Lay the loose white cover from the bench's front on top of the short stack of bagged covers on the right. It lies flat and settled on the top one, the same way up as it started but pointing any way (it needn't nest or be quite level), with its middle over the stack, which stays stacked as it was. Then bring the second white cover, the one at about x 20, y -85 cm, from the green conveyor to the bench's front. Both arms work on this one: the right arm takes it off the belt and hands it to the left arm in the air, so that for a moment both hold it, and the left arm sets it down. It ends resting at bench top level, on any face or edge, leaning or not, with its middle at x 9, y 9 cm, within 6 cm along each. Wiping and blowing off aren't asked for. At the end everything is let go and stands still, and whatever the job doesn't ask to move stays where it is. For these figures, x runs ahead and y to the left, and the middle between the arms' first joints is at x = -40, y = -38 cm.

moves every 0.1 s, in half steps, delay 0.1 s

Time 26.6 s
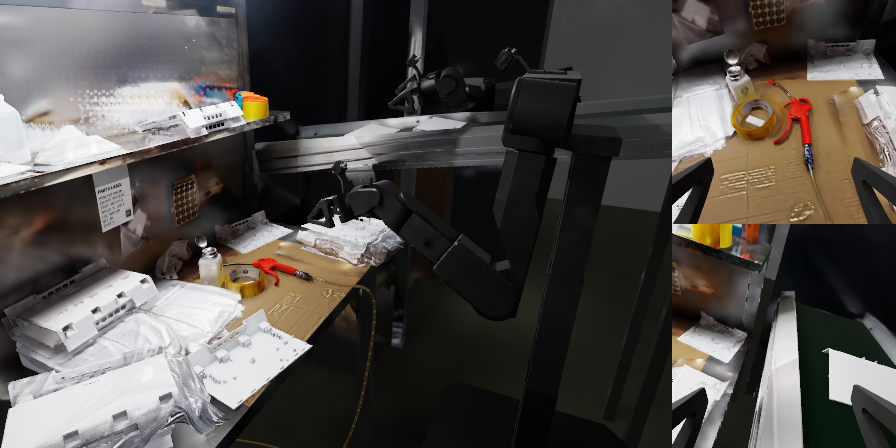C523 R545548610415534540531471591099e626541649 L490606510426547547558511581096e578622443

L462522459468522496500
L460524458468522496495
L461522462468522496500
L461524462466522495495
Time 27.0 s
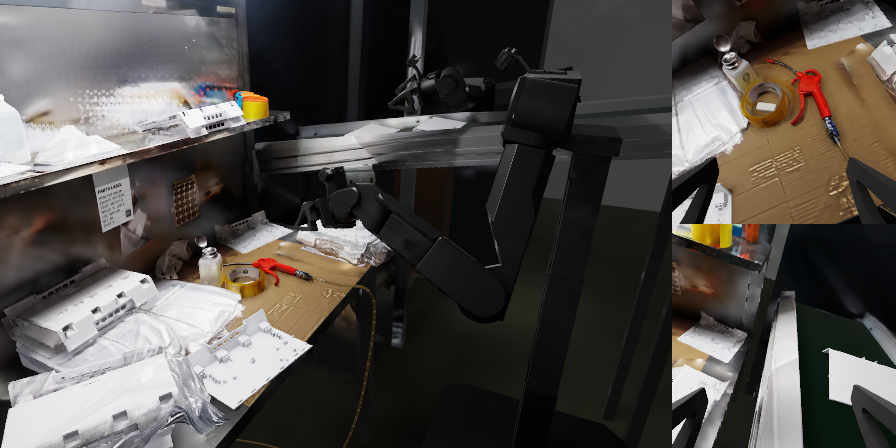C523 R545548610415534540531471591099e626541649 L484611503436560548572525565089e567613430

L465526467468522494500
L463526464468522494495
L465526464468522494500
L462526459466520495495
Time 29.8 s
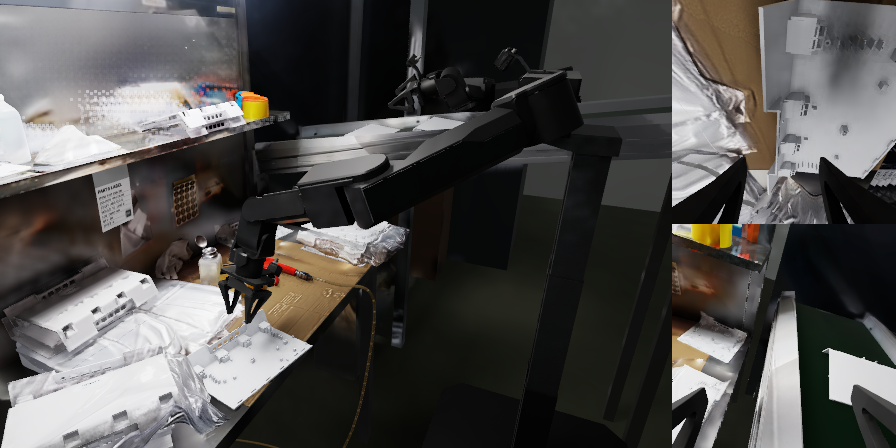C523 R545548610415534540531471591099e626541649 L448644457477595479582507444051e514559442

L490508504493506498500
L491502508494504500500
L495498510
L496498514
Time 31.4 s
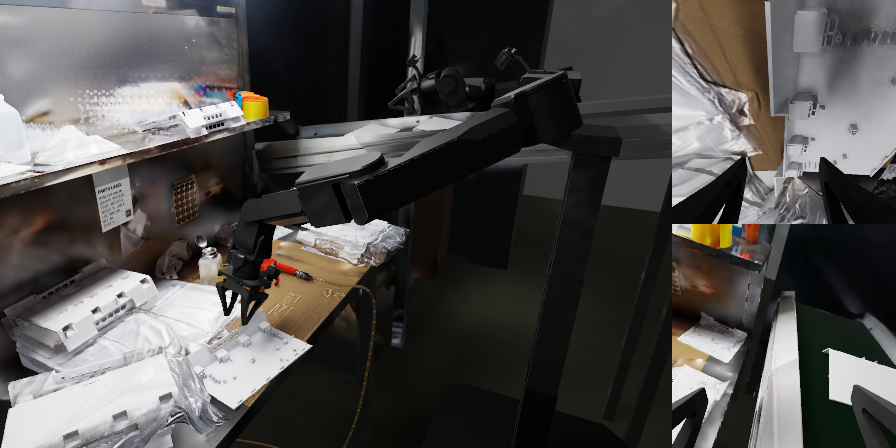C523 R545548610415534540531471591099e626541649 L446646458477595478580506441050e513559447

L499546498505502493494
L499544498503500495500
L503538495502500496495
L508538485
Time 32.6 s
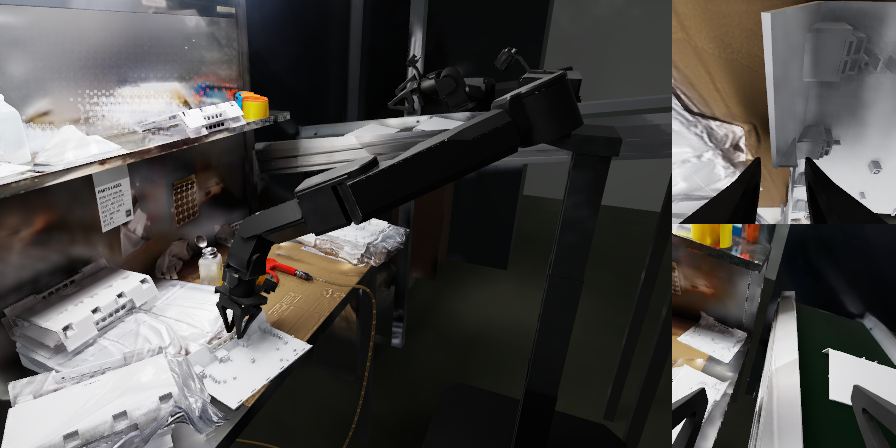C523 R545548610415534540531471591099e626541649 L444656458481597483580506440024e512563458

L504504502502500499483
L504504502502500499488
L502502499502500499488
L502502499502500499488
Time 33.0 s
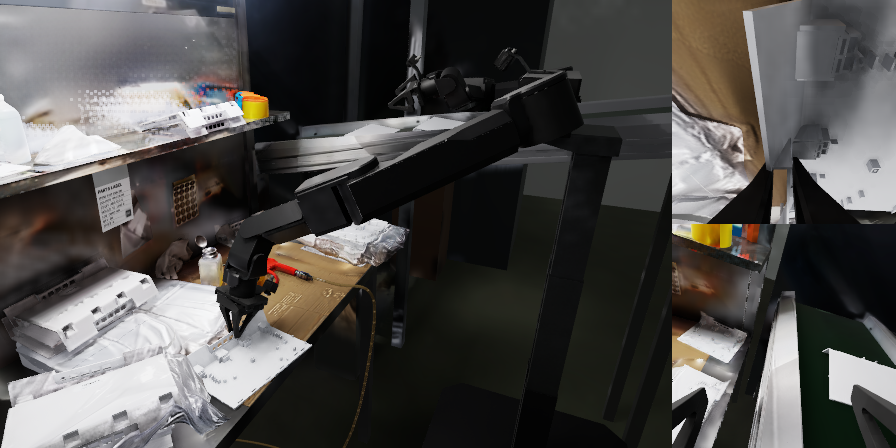C523 R545548610415534540531471591099e626541649 L445656458481597483579505439013e512563457

L515462514503486503490
L529422530505472509490
L526394554515474511490
L523392562515474511492
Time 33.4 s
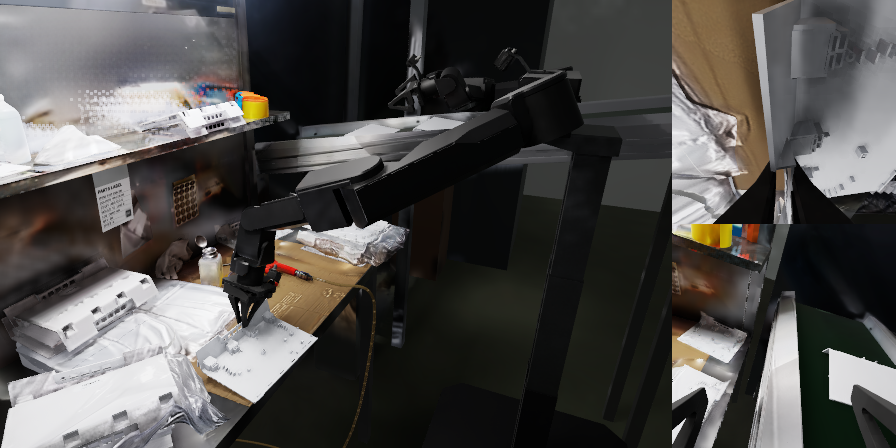C523 R545548610415534540531471591099e626541649 L450648460482596478588505452008e514563448

L525404577514472509495
L527412588515470508500
L528426590514466504500
L531440593514464501500e486462496
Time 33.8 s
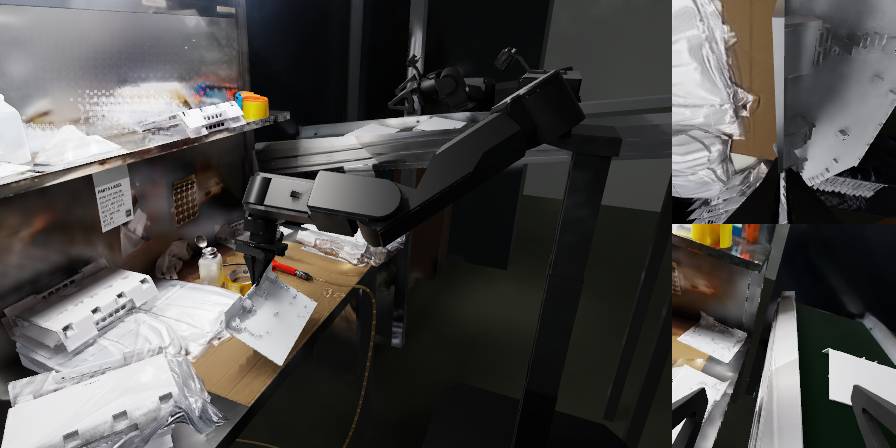C523 R545548610415534540531471591099e626541649 L457629472484596479596511475003e519571439

L526454573503472497497e463394485
L518446535489476499497e458376489
L505446517487478503497
L516466539496484498497
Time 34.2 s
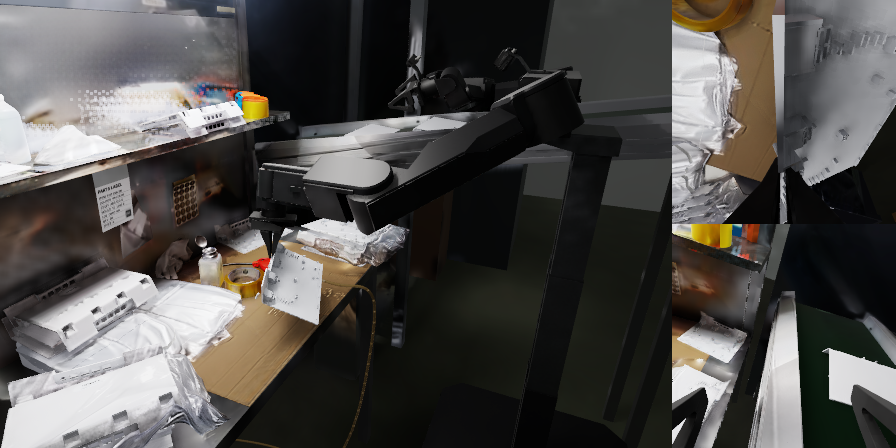C523 R545548610415534540531471591099e626541649 L463622489492598483600508499003e515562441

L522478558500482494497
L518480554498484494497e479446540
L515472569502484496497
L517474573502482496497
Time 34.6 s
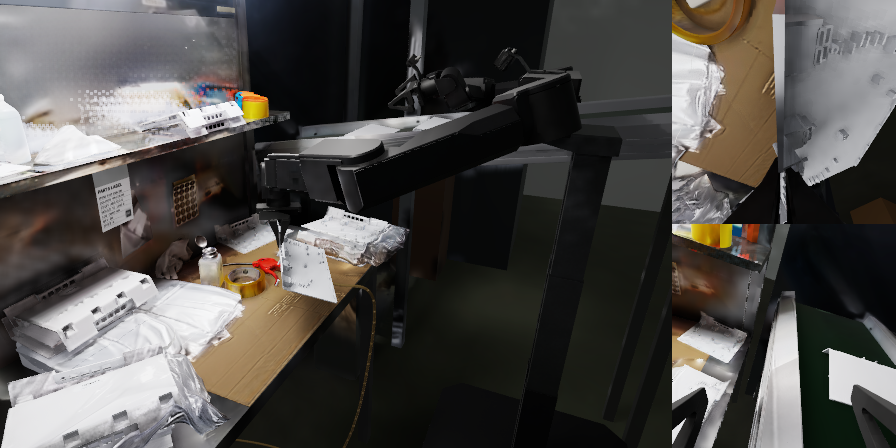C523 R545548610415534540531471591099e626541649 L467620498501598482599502517003e511552446

L522484574503484492497e485468553
L518482572502486493497
L514476570502482493497
L517480568503480492497e492474552
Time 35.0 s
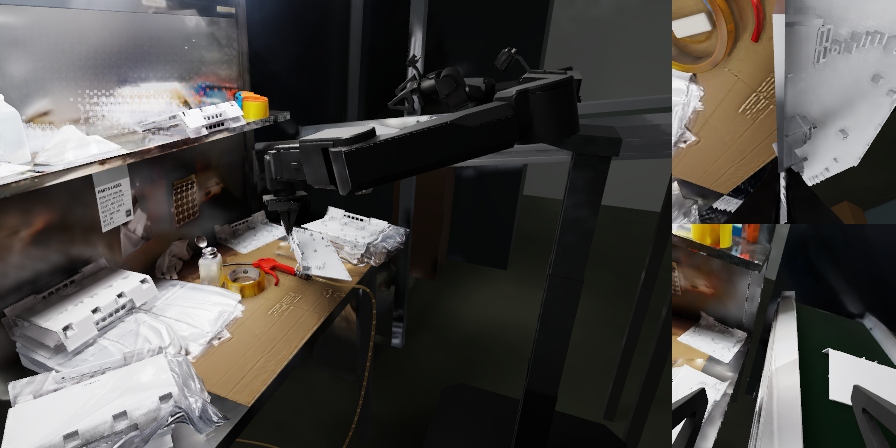C523 R545548610415534540531471591099e626541649 L473618513511598486595494531003e509548456

L510478566502480496497
L511478567503478495497
L516482566503480492497
L515482569503482492497e498478555
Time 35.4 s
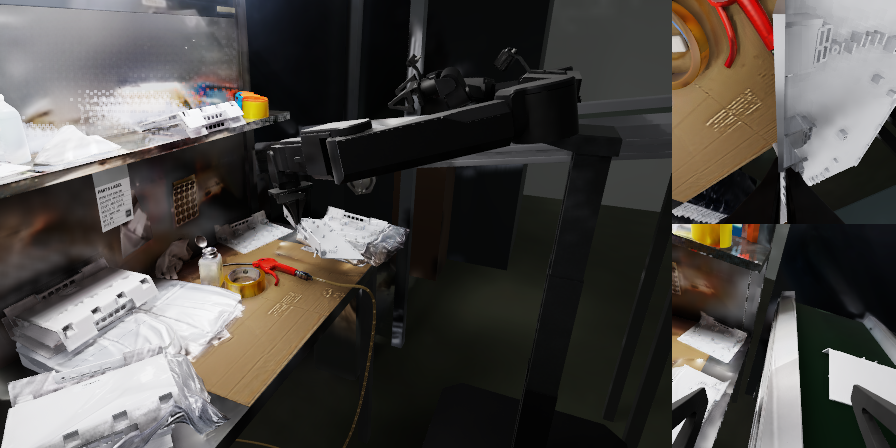C523 R545548610415534540531471591099e626541649 L477617526519598491588487546003e508546466

L512476572505478493497
L509476564502480496497
L516484566505480490497
L517484573508478491497e505480560
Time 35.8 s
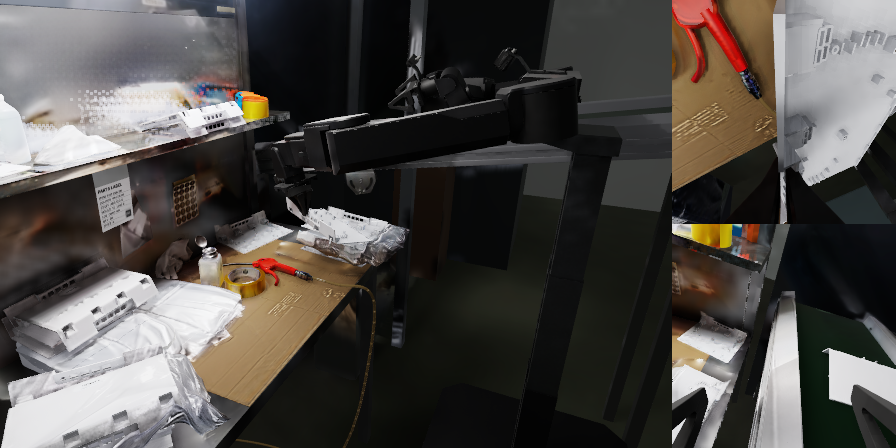C523 R545548610415534540531471591099e626541649 L481616539526596496579481558003e508545476

L517486573506478492497e506476561
L507498560499484498497
L511508565503480495497
L514514562503480492497
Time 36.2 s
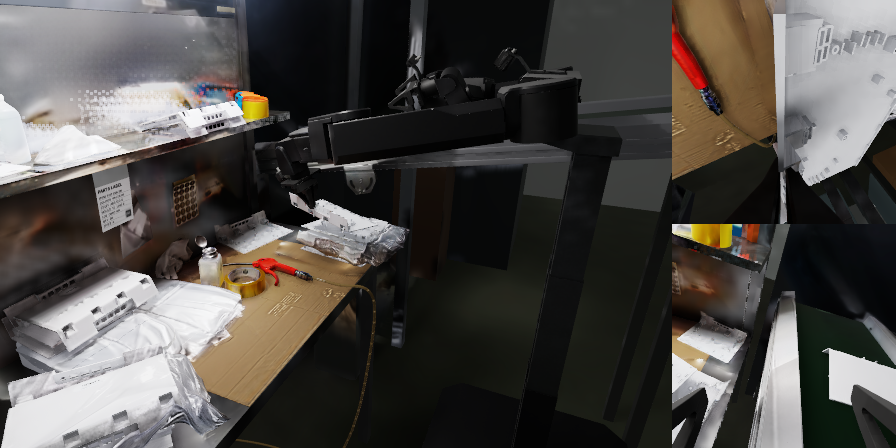C523 R545548610415534540531471591099e626541649 L485616552532595504568475569003e509544487

L520532557503486492497e516514558
L515540548503488495497e516514555
L505540530497492500497
L500524516499492498497
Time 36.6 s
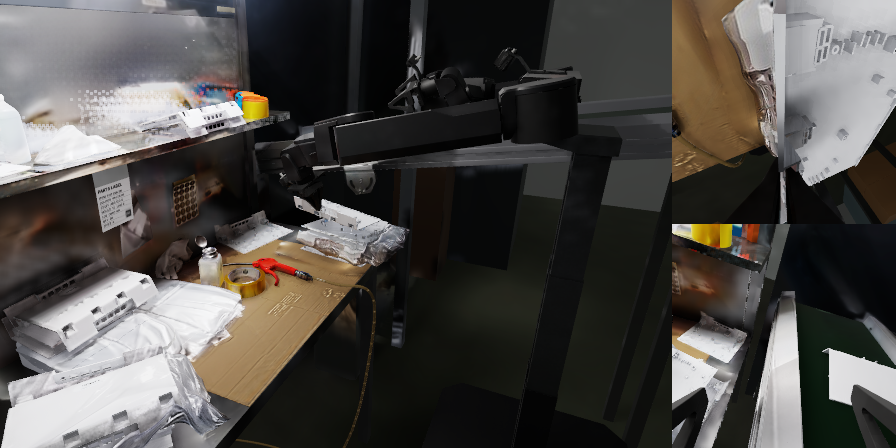C523 R545548610415534540531471591099e626541649 L489622563535593509560470574003e512547497

L501522510
L499520511502496499497
L502518514
L506518513
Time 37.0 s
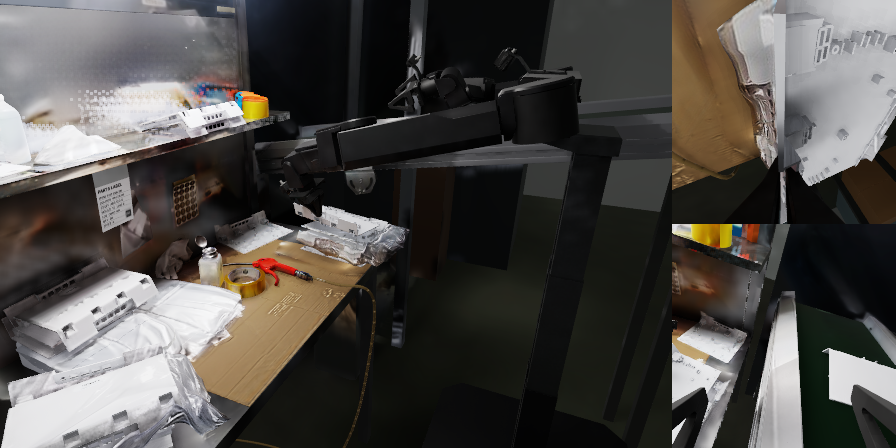C523 R545548610415534540531471591099e626541649 L490628565535593510557470576003e514551501

L502512511
L498508510501498502497
L499508508
L501508507
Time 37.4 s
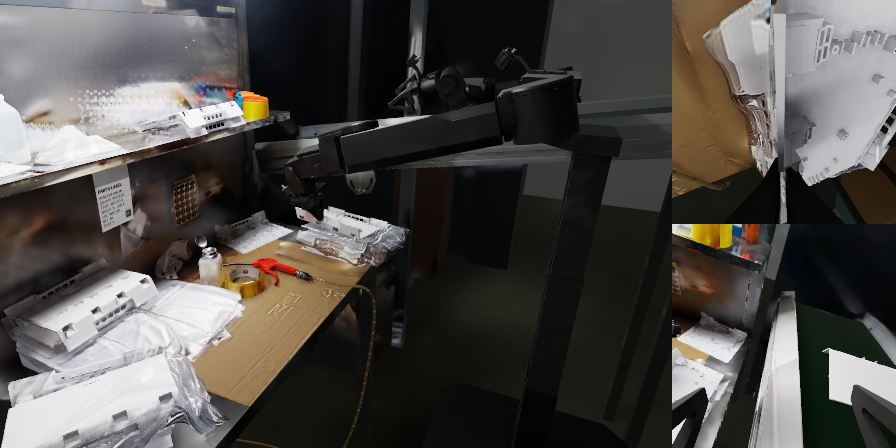C523 R545548610415534540531471591099e626541649 L490631567535593511557469576003e515553504

L502510509499498498497
L504510507
L503506503
L503504500
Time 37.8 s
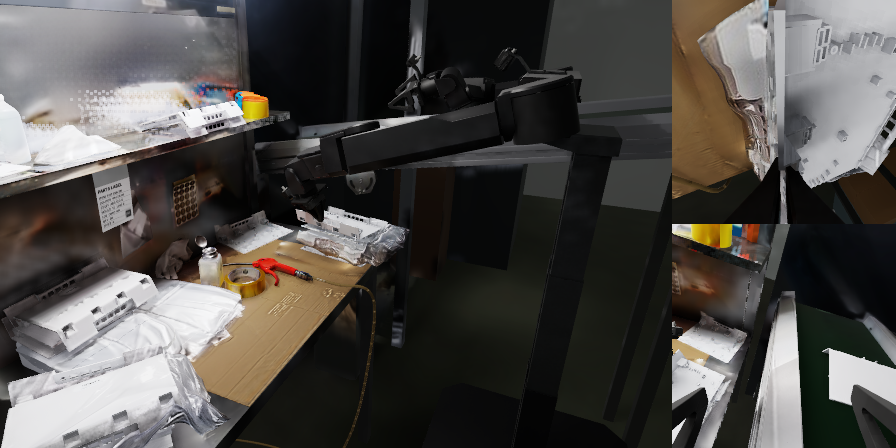C523 R545548610415534540531471591099e626541649 L491633568536593511556469577004e516554505

hold
hold
R488508526502506490500 L501502502502500499529
R478516554504514480500 L501502502502500499529
R473510572504520483500 L500502500500500500523
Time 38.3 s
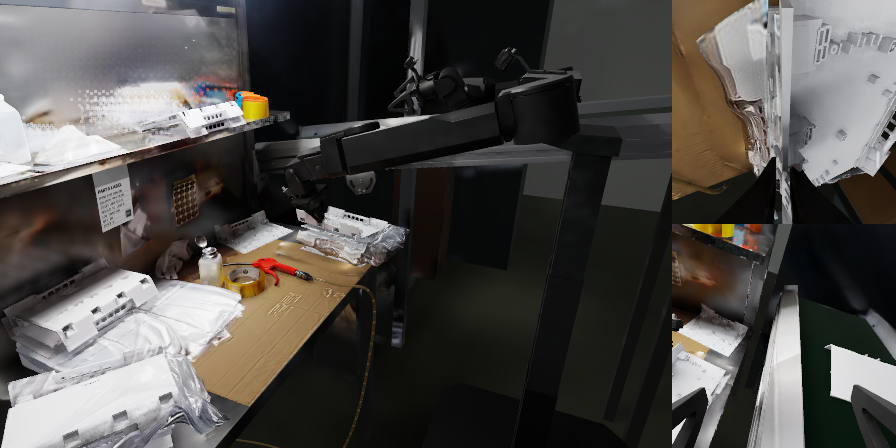C523 R544550611417539540529469590099e626540649 L491633568536593511556469577018e516554505

R474508579504522480500e504458502 L492480499500500500512
R476512582504522478500e502452499 L485460498501500502508
R478506581507522481500 L480454499503500503505
R478516581504522480500 L481444493505506509505
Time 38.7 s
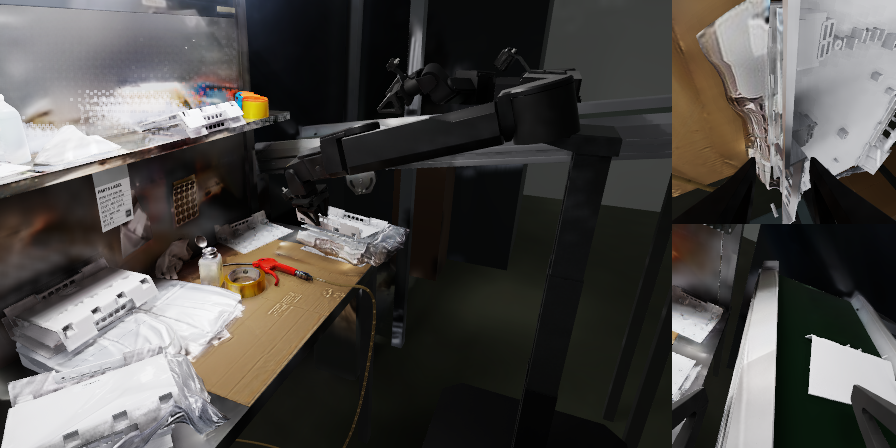C523 R538552623429549550534462586099e625534649 L491632568536593511556469577037e516554505

R476522579504522478500 L480448477508508515505
R476514572504520480500e481458493 L482452470508510515500
R470514566503518479500e472450490 L489456472509514516505e477454443
R465508566508516479500 L498460483512516519505e481456448
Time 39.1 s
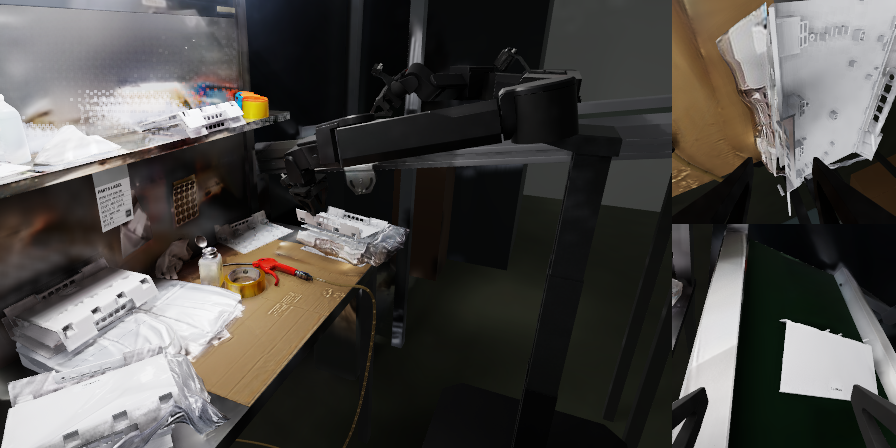C523 R535557638444558560539455580099e624529648 L488623566529595514562470573042e512547497

R465514560506516479500 L503464476509518519500
R470518563504518478500 L500466473509516519500
R467514566504518478500e452458478 L499468472507516520500
R468510563504518480500e449452475 L500464476507514517500
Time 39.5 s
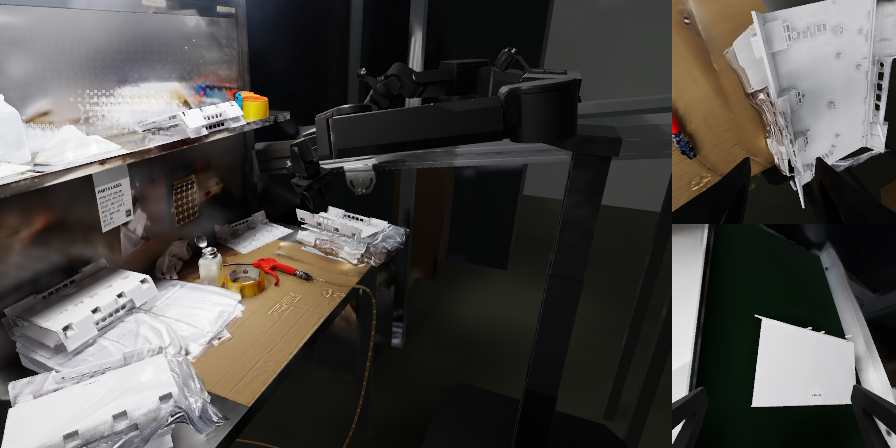C523 R530560650461564566539446575099e618524646 L489618564518597518573475564045e509541489

R469508562508518479500 L501462477509514519507
R472518553504518480500 L499466474509514519507
R476522545505516482500 L500470473508512515505
R482514531504512489500e456472475 L497478479504508510500
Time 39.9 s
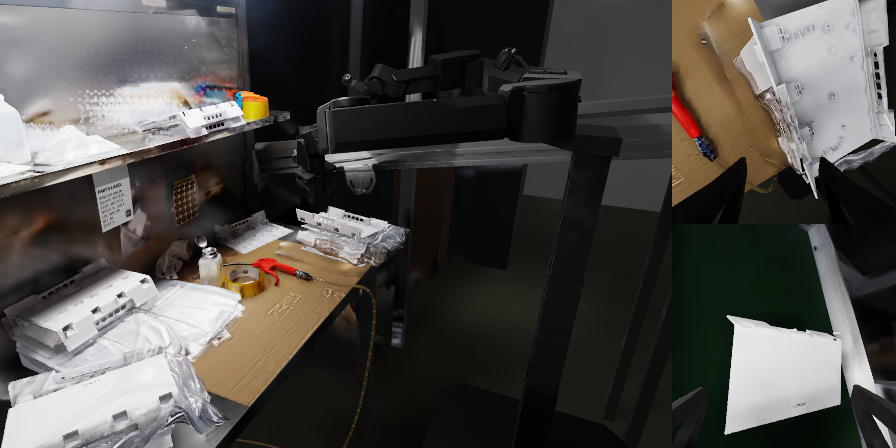C523 R525563660477566572538438569099e609519642 L489612561507597523581481555051e508537481

R486518520501510489500e458470473 L500478482504508510500
R486506518508508488500 L497478484505508512500
R482506513506506492500 L496478480505506509500
R487514509503504492500 L491482481504504507500
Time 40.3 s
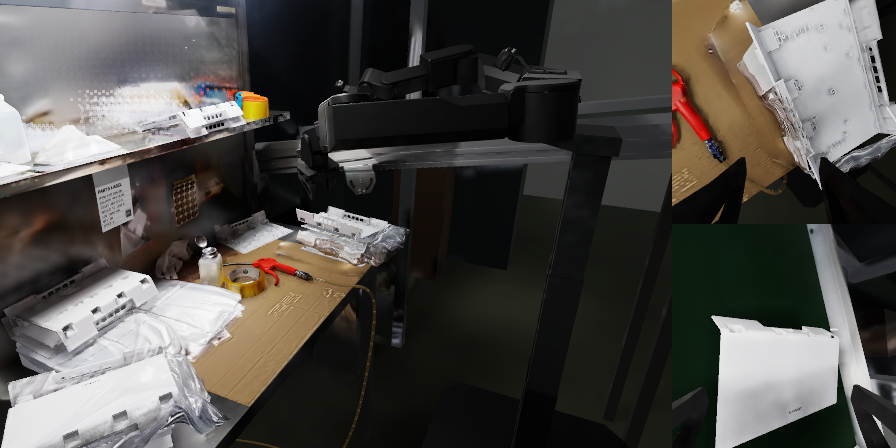C523 R523567665487566574538435566099e602515638 L490610560503597526585484550051e507535477

R491514508501506492500e469486480 L494484484501504507500
R492518507501506492500e466486477 L494484487502504509500
R487506506506504492500 L494482487504504507500
R484498506505504496500 L493484483502502506500
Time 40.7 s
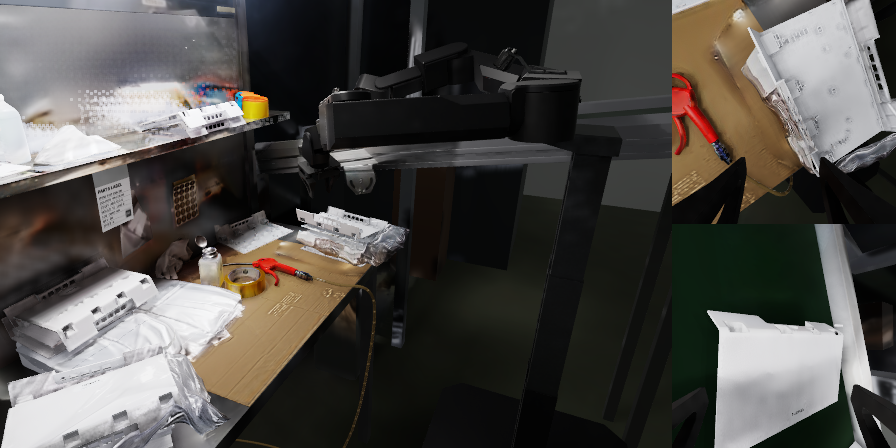C523 R522571667494567574536432564099e597515635 L490608559499596528587487547051e507534475

R488500505 L491486484502502506500
R494502502 L494488487
R496502498 L492492488
R496502495 L492492488
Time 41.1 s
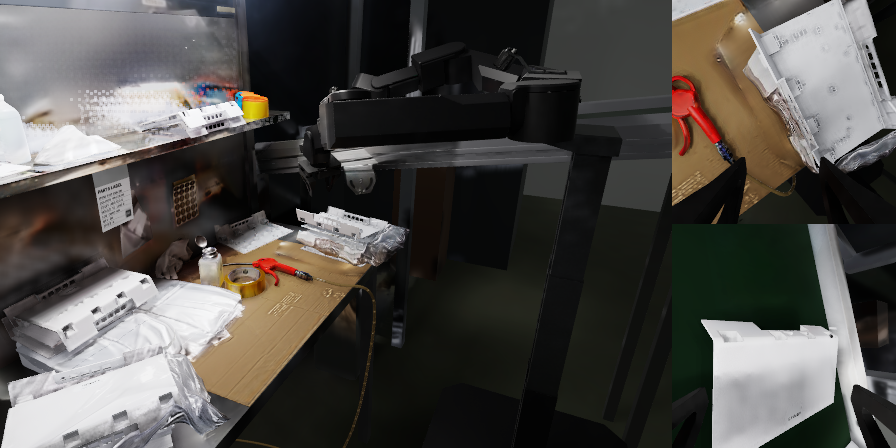C523 R521570668496566575537431562099e595514634 L490607558498596529588488546051e507533473

R496502495 L491492489
R496502495 L491492489
R496500495 L492494491
R496500495 L496496495
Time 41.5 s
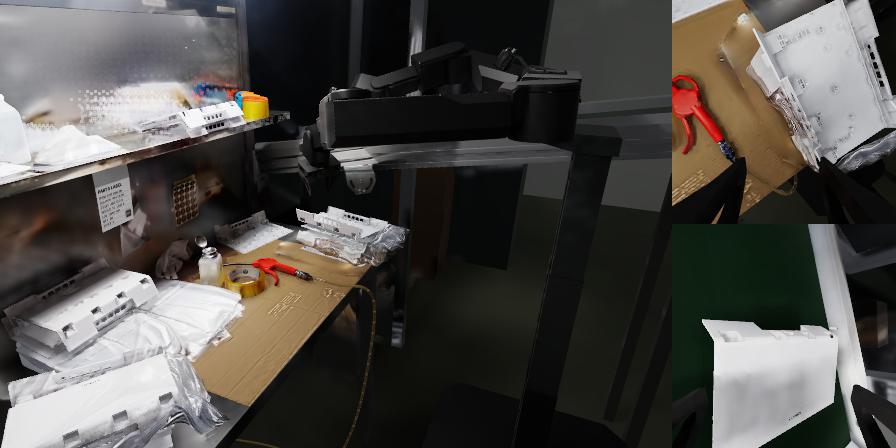C523 R521570668496566575536431562099e595514634 L489606557497596529588488546051e507533472

hold
hold
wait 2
R501520504
R499540508500502500500
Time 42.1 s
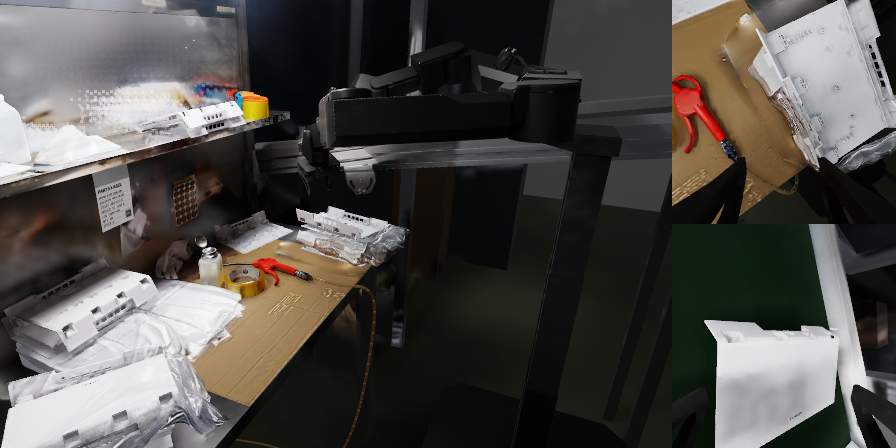C523 R520570667496566575536431562099e594515633 L489606557497596529588489546051e507532472

R504558510499504498500
R502558506
R501534504
R501524507503502497500
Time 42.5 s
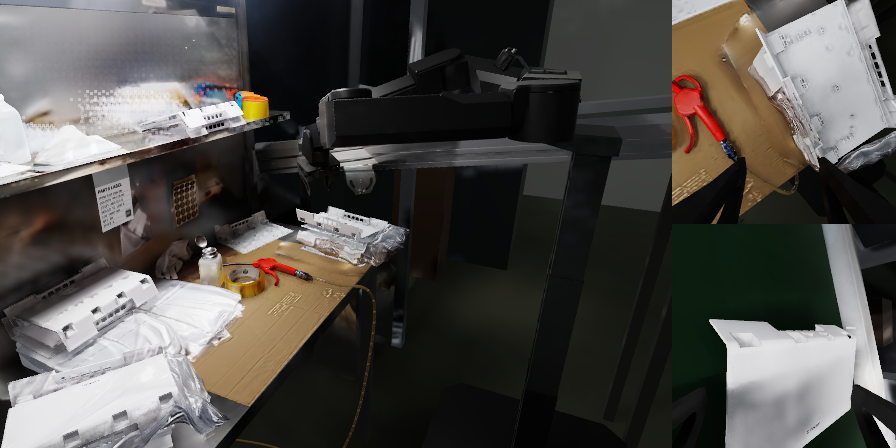C523 R521580669497566575536431562099e592520634 L489606557497596529588489546051e507532472

R502520511507502496500
R502520509509502495500
R506516510510500494500
R506506513515500492500
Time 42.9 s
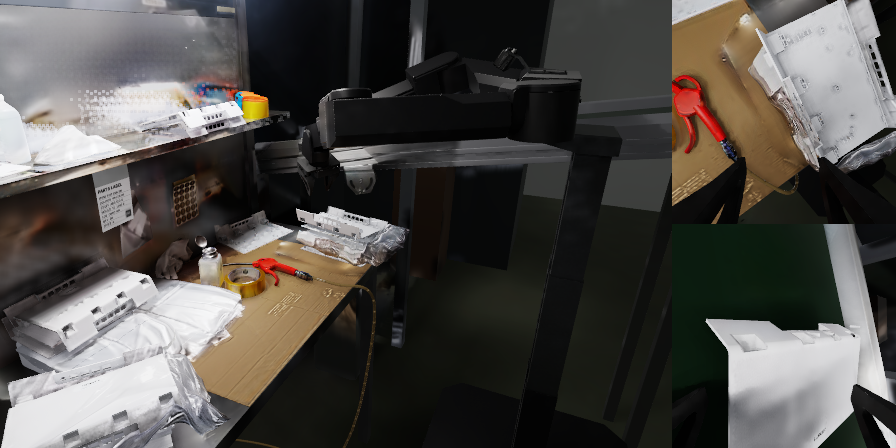C523 R521583671500563578536427559099e590522633 L489606557497596529588489546051e507532472

R505504509510500494500
R504504505508500493500
R504502505510500494500
R502500506515500492500
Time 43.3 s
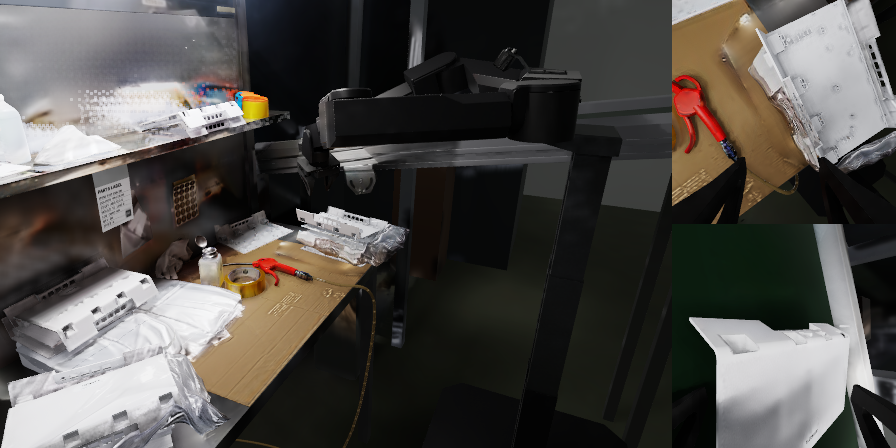C523 R522583672503557582533422553099e588523632 L489606557497596529588489546051e507532472

R501498504515500492500e494516500
R501500504512498492500e498518501
R505508506506500495500
R508500509510502494500
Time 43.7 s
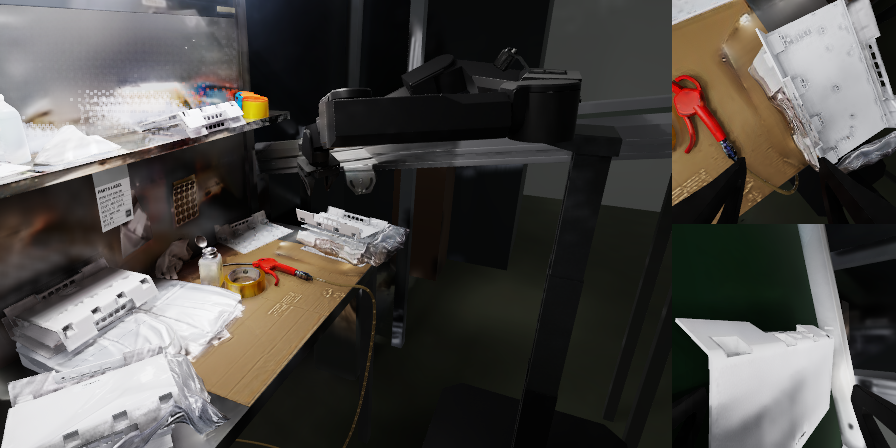C523 R522583673505549587528416545099e587524631 L489606557497596529588489546051e507532472

R505500509513500494500
R500500503509498495500
hold
Re504510505
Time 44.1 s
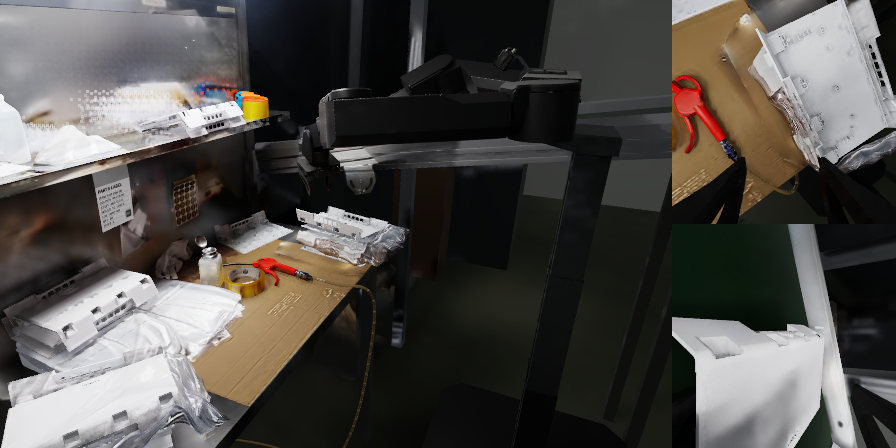C523 R523582674507543590526412540099e586525630 L489606557497596529588489546051e507532472

Re505510506
R503506500
R505504503
R504502502
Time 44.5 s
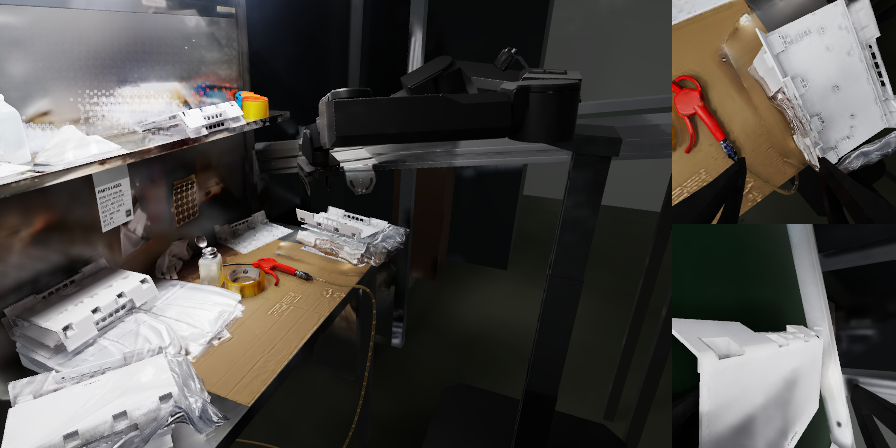C523 R523582674507542590525412540099e586526630 L489606557497596529588489546051e507532472

R505502503
hold
hold
R503502503
R504502505
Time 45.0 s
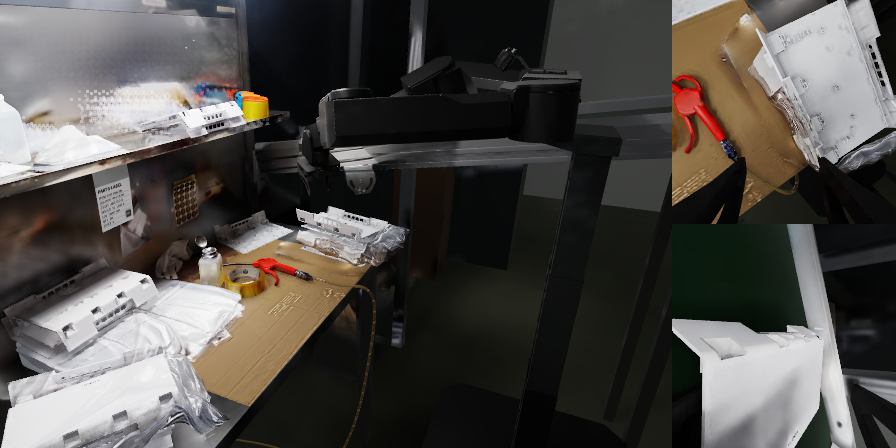C523 R522582674507543590525412540099e586526630 L489606557497596529588489546051e507532472

R503502503
R505496506500502500481
R507490508500502500481
R508482512500500500471
R508474515501500502482
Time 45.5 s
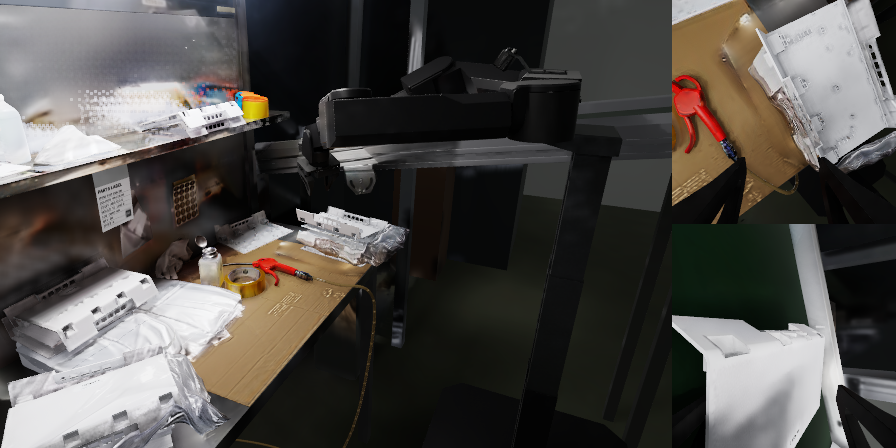C523 R523583674508543590524412540074e586526630 L489606557497596529588489546051e507532472

R505470514501500504471
R499464511501500504482
R499466508500500503471e518490511
R501466507501500504482e518492511
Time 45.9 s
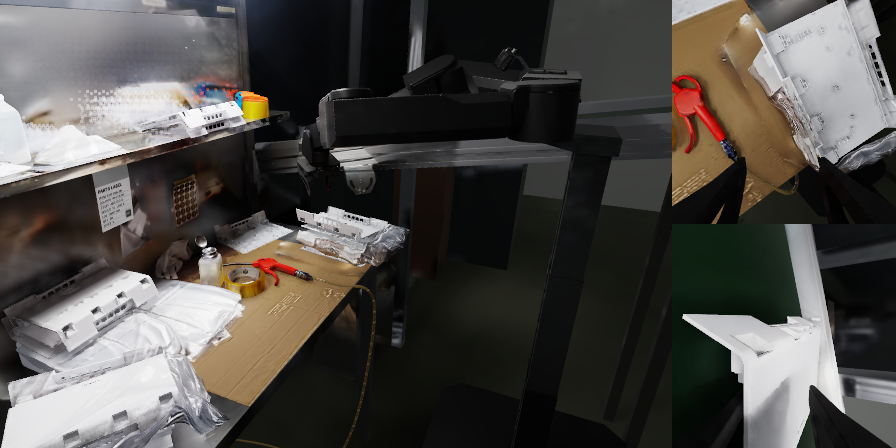C523 R525580676508543590523411540035e588525632 L489606557497596529588489546051e507532472

R504472510500502506474
R505476509500500500486
R505466512501500502488
R506462513500500503489
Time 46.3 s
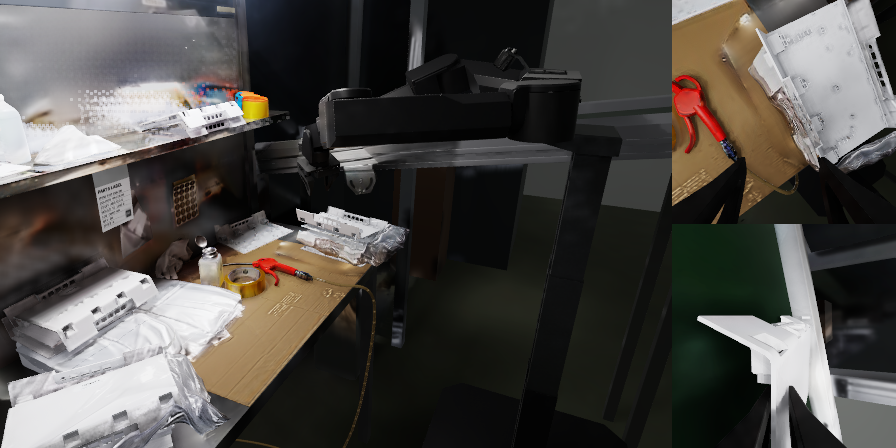C523 R525576678508542590525411539010e591523633 L489606557497596529588489546051e507532472

R509452513498500501491
R511444512498500501492
R507428508498500501493
R500416500498500501495
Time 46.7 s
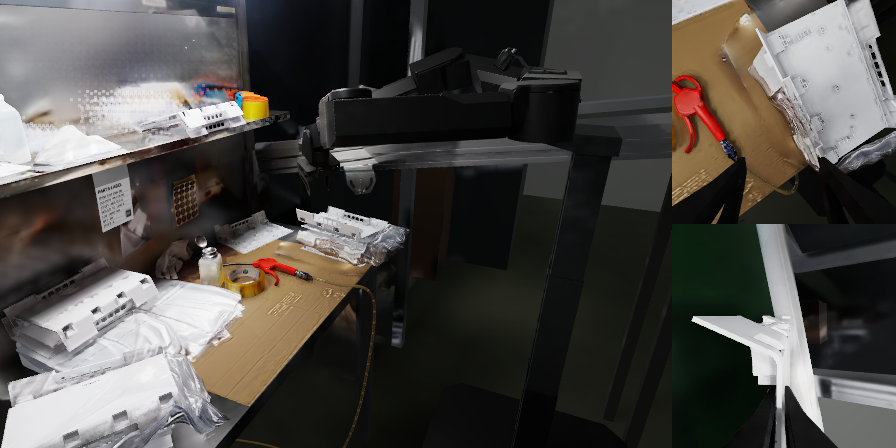C523 R527567681508542590524411539005e594518634 L489606557497596529588489546051e507532472

R494406484497496505500
R490400474496492511500
R491400460492486515500
R492408448488482516496
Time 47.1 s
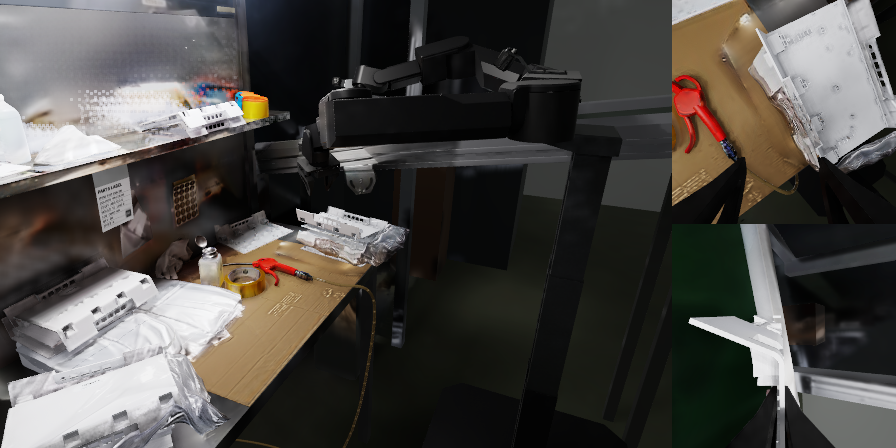C523 R526552678504545589524413543004e599510634 L489606557497596529588489546051e507532472

R494438463492486509496
R495466483500494506496
R499488496
R500494497
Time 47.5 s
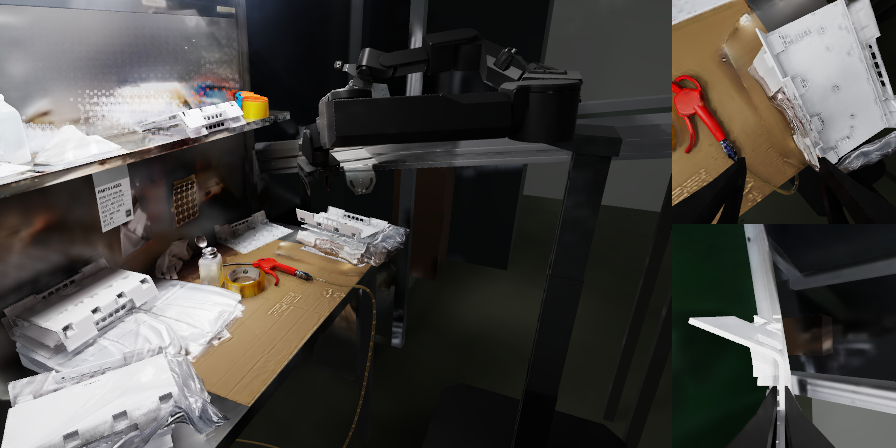C523 R526543672496549587525416548004e604504635 L489606557497596529588489546051e507532472

R500492497
R499492498
R500494500
R500494500
R500494500
R500494500
R500494500
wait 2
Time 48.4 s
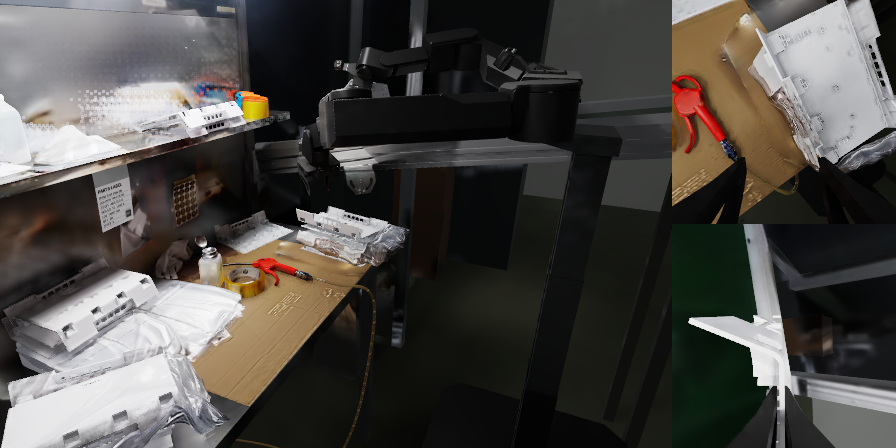C523 R525543672496549587526416548004e604504635 L489606557497596529588489546051e507532472

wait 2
R499484474492490507496 L499486498505506509500
R496468450486480512497 L496470495507512517500
R495460449488480513497 L501468492508512515500
R492460446488480513497e529462493 L500466494508512515500
